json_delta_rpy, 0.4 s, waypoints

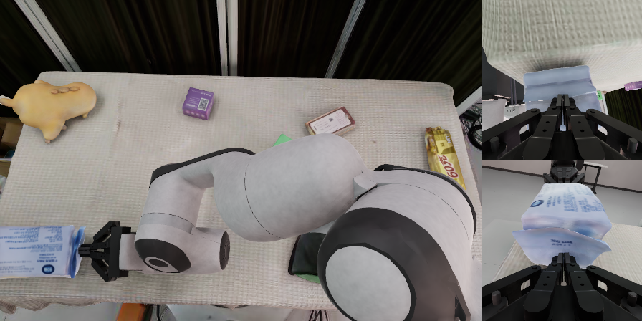R 274 330 47, -4 92 -38, 98 10 15, 1. L 247 569 64, 16 -89 -44, 98 10 15, 1. Camera 204 0 843, 36 2 -93, 9 -100 1

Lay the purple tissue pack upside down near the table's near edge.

{"right": {"position": {"x": 4.5, "y": -49.8, "z": 10.0}, "rotation": {"roll": 0.8, "pitch": 0.1, "yaw": 0.1}, "grip": 0.53}, "left": {"position": {"x": 1.4, "y": 40.3, "z": 10.0}, "rotation": {"roll": -1.0, "pitch": 0.1, "yaw": -0.2}, "grip": 0.54}}
